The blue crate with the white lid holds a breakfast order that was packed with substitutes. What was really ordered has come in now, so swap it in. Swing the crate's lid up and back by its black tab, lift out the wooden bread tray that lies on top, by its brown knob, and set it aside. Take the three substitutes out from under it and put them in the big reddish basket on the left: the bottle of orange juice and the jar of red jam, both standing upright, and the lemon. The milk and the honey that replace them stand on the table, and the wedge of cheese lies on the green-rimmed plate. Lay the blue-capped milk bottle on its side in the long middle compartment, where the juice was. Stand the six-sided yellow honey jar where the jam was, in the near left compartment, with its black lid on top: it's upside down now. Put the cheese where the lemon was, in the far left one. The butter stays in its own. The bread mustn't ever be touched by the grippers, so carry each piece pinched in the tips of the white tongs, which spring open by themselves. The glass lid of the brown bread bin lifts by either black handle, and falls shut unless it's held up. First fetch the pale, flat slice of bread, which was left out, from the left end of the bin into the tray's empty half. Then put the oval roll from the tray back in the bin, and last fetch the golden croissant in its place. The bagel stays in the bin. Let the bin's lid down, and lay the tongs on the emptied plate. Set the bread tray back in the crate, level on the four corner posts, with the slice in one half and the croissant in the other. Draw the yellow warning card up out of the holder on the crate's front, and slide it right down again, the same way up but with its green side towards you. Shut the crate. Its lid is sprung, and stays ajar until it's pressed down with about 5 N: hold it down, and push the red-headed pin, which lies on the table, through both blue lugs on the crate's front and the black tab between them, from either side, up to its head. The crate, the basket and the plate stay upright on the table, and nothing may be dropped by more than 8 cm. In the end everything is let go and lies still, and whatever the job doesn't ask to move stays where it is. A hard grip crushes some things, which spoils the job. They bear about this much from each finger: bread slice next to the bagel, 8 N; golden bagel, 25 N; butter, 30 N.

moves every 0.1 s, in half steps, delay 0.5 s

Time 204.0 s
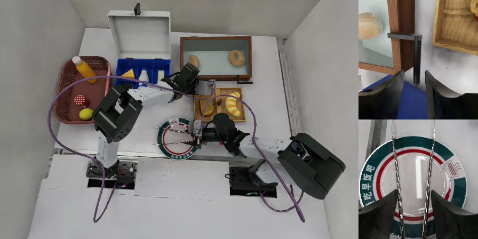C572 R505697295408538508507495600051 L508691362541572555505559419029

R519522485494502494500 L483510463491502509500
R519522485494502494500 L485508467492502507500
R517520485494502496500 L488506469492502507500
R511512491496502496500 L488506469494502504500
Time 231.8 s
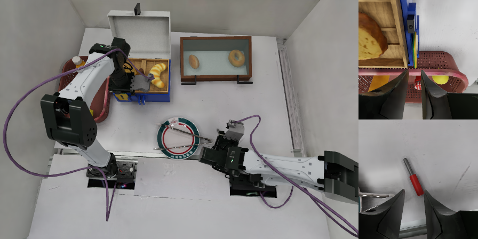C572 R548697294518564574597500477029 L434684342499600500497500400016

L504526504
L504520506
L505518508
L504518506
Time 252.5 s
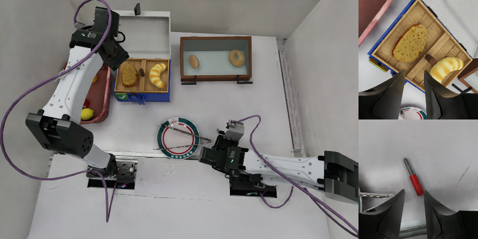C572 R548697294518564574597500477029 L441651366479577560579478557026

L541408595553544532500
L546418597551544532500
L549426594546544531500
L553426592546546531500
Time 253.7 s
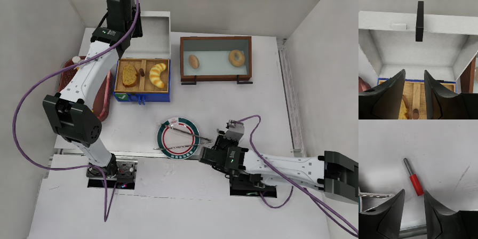C572 R548697294518564574597500477029 L456641399501543590600499499026

L494442527520500498500
L494440525520500498500
L494442521520500498500
L493446519518500499500
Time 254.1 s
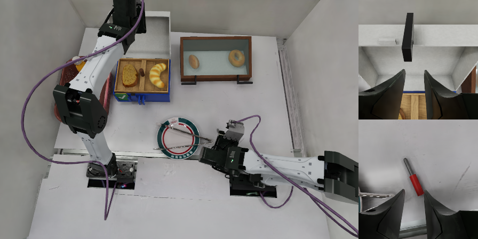C572 R548697294518564574597500477029 L458644404502543590600500497026

L493448517518500499500
L493446517518502499500
L493452517516502499500
L495460512514502499500
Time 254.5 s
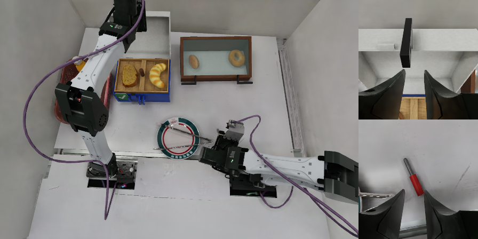C572 R548697294518564574597500477029 L458643406502542591600500497026

L498476506508500499500
L504492500
L504498496
L504500496
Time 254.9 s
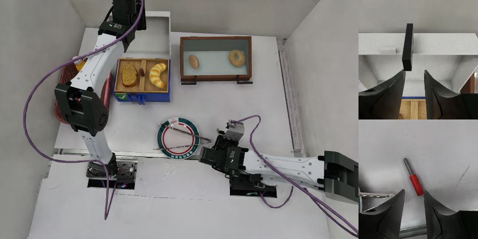C572 R548697294518564574597500477029 L457639407502538592600500497026

L504500496
L504500496
L504500496
L502500496
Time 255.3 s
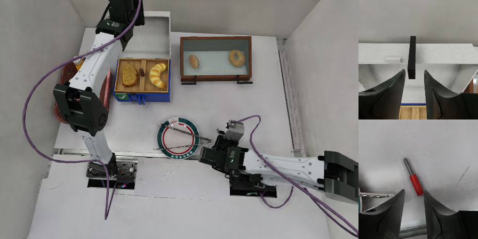C572 R548697294518564574597499477029 L457636408503535594600499497026

hold
R488508501492478499500 L499508514
R476514500486454495500 L498516532
R476518500480440496500 L498522548498498500500
R478522500478432496500 L496540558494498502500
R480524502478434498500 L490550553490496503500
R482524501480436500500 L487550543490496503500
R480522506484448503500 L486542529490498503500
R481518510490458507500 L486532523492498503500
R479524510495472510500 L485526519494498502500
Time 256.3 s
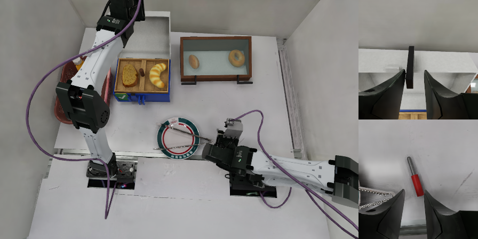C572 R548698295504570572600497497029 L458635415503531595600499498026

R481532510499484510500 L487526517494498500500
R480532504501490510500 L487532513492498503500
R480530504501494508500 L487532509492498503500
R484524501500494506500 L487532507492498503500
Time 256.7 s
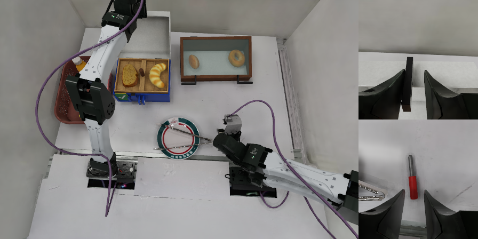C572 R549701296493575566599497514029 L458637419502532595600499498026

R488522499498496506500 L486532505492498503500
R486514499500496506500 L486532505492498503500
R486508499501496508500 L486532505492498503500
R482504501501496508500 L488530505492498501500
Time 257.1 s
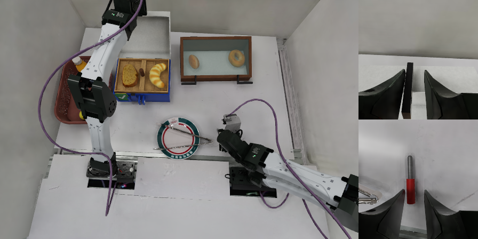C572 R550705297490576565598498517029 L458637421502531595600499499026

R486504503501496508500 L492524503494500500500
R486504501501496508500 L498512500
R484502501501496508500
R486502501500496506500 L504496498
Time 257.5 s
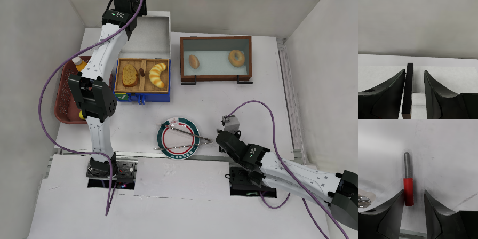C572 R550708296492577564598496517029 L457638421501532595600499499026

R488500501 L502496498
R494502500 L502496498
L502496498
L502496498
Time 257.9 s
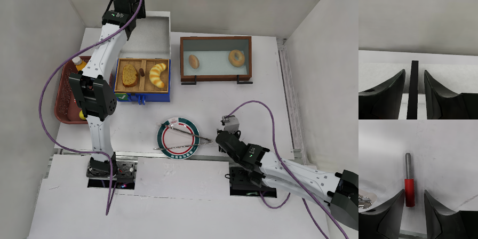C572 R550708296490576564598498518029 L456641422501535594600500499026

L502496498
L502496498
L502496498
L500496498
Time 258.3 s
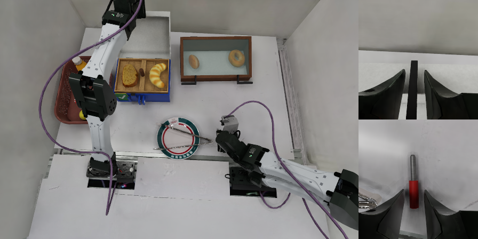C572 R548708296488576564598500519029 L456641422501535594600500499026

R502500500500500500494 L502496498500500500494
R502500500500500500494 L500494498502500500494
R502500500500500500488 L502492500502500500488
R500500498500500500488 L502492500502500500488
R500500500500500500488 L500488500502500500490
R500500500500500500491 L500488500502500500493
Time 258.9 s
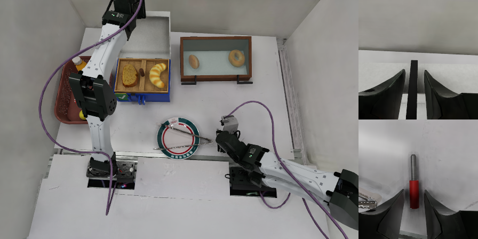C572 R548708296488576564598500519028 L456642422501536593600500499025

R502500500500502500492 L502488500502500500494
R500498500500500500495 L502488500502500500495
R500498500500500500495 L500488500502500500495
R502500500500500500504 L500490480496498500504
